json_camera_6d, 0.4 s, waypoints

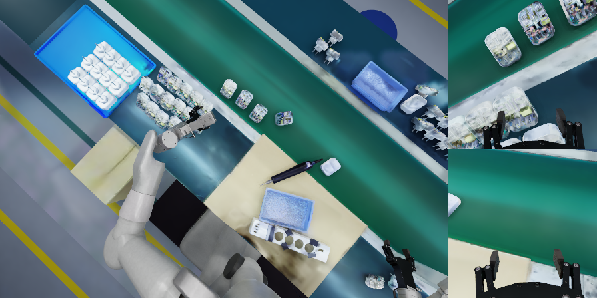R 637 368 708, 32 -67 67, 90 43 -1, 71. L -85 -143 835, 47 -48 74, 46 85 26, 69. Camera 916, 0 -10 -100
{"right": {"position": [0.637, 0.368, 0.708], "rotation": [0.281, -0.604, -0.746, 0.904, 0.427, -0.006], "gripper": 0.071}, "left": {"position": [-0.085, -0.143, 0.835], "rotation": [0.752, -0.223, -0.620, 0.464, 0.847, 0.259], "gripper": 0.069}}

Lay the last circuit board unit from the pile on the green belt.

{"right": {"position": [0.637, 0.368, 0.708], "rotation": [0.281, -0.604, -0.746, 0.904, 0.427, -0.006], "gripper": 0.071}, "left": {"position": [-0.109, -0.116, 0.827], "rotation": [0.754, -0.217, -0.620, 0.457, 0.852, 0.257], "gripper": 0.070}}
